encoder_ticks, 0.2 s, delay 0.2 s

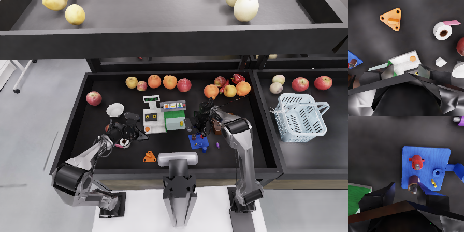R joints 19 128 -85 11 51 -91, 388 -131 74, 0 15 -99, -97 -22 -4, 38. L joints -21 86 -48 -1 35 0, 304 180 202, 38 -15 -91, 35 94 -1, 49. Camera -160 -4 1084, 54 0 -84, -3 -100 -2
2263,3505,1086,2172,2623,1011,38,1807,3021,1499,2040,2450,2047,49

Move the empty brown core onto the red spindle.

2282,3514,1085,2198,2656,982,39,1807,3021,1499,2040,2450,2047,49
